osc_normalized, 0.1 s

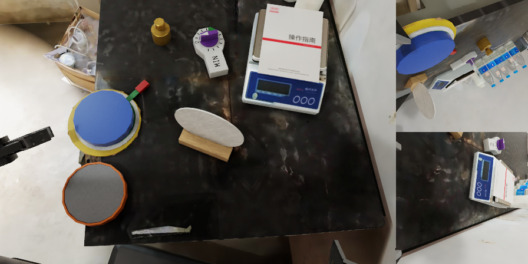R 251 -329 131, 78 20 -59, 25 -97 0, 107. L 307 332 66, 66 -74 -13, -32 -43 84, 56. Camera 155 -53 719, 35 9 -93, 25 -97 0

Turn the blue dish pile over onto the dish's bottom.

[0.000, 0.000, 0.000, 0.000, 0.000, 0.000, -1.00, -0.005, 0.005, -0.036, -0.129, 0.072, 0.020, -0.04]
